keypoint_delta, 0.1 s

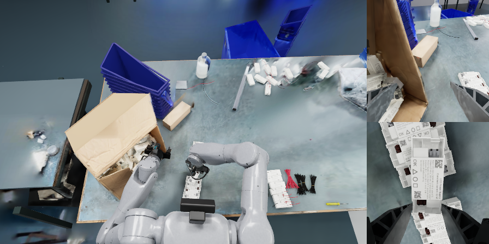R 74 1298 461, 1 100 1, -88 0 47, 37. L -129 1149 552, 18 56 81, 98 1 -22, 78. Camera 1358, -1 85 53, 100 1 0

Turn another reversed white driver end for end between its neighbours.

R519500497474500487523500503
